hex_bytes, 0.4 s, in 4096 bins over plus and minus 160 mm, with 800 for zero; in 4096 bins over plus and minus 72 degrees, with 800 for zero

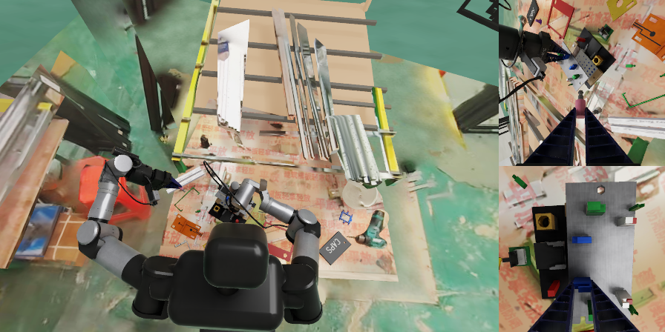R -48 1269 368, -22 96 14, 54 0 84, 22. L -305 1092 398, 68 73 -8, -73 66 -17, 13. Camera 1379, 1 91 42, 100 -1 0

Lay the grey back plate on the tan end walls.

7DD785A568097FD7CBEAE800800800800800800FF4
